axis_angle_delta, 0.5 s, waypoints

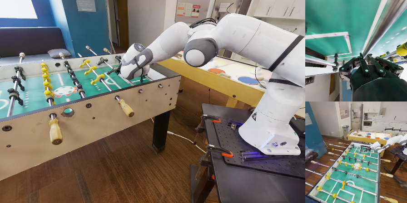R 810 -434 75, 58 -44 -69, 70 70 14, 17. Camera 417 503 484, 11 -83 -55, -98 -16 6

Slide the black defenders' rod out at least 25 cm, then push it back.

position: -7.8 8.0 0.0; rotation: 0.70 0.70 0.15 10.1; gripper: 0.0
